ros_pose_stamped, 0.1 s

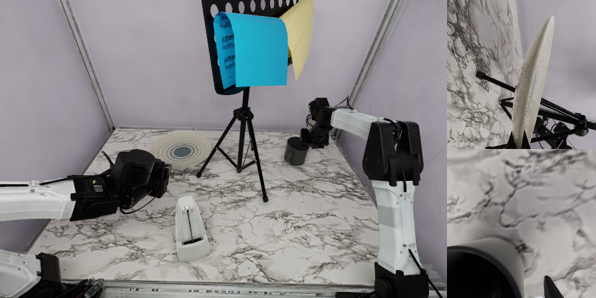R 557 -359 72, 46 -5 -89, -10 -99 1, 40. L 293 163 185, 89 -25 -38, 36 -13 93, 4. Camera -161 -4 633, 77 0 -64, 2 -100 2
right_pose: {position: {x: 0.5570, y: -0.3592, z: 0.0723}, orientation: {x: 0.970, y: -0.048, z: 0.239, w: 0.016}}
right_gripper: {position: 0.0404}
left_pose: {position: {x: 0.2931, y: 0.1628, z: 0.1848}, orientation: {x: 0.667, y: 0.494, z: 0.343, w: 0.440}}
left_gripper: {position: 0.0036}

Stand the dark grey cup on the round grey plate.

right_pose: {position: {x: 0.5618, y: -0.3584, z: 0.0685}, orientation: {x: 0.969, y: -0.041, z: 0.244, w: 0.011}}
right_gripper: {position: 0.0396}
left_pose: {position: {x: 0.2760, y: 0.1494, z: 0.2051}, orientation: {x: 0.690, y: 0.473, z: 0.328, w: 0.439}}
left_gripper: {position: 0.0000}
